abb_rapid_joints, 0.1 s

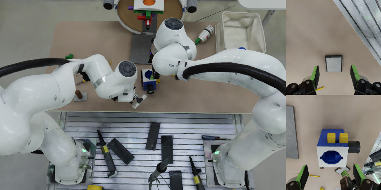R joints 50 -6 -4 -128 12 130 122, 361 -1 142, -1 20 -98, -99 -14 -2, 87. L joints -45 -21 -4 -156 15 132 69, 270 151 52, 14 16 -98, -77 63 0, 65. Camera -245 18 1165, 42 2 -91, 2 -100 -1
T_ROB_R: MoveAbsJ [49.9,-6.2,-4.0,-128.3,11.5,130.3,121.7], vmax, fine, tool0;
T_ROB_R: g_MoveTo 86.8;
T_ROB_L: MoveAbsJ [-45.3,-21.3,-4.2,-155.6,15.1,131.7,69.2], vmax, fine, tool0;
T_ROB_L: g_MoveTo 64.5;

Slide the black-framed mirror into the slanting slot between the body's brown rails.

T_ROB_R: MoveAbsJ [50.0,-6.0,-3.9,-129.3,12.3,131.6,122.7], vmax, fine, tool0;
T_ROB_R: g_MoveTo 87.2;
T_ROB_L: g_MoveTo 64.2;
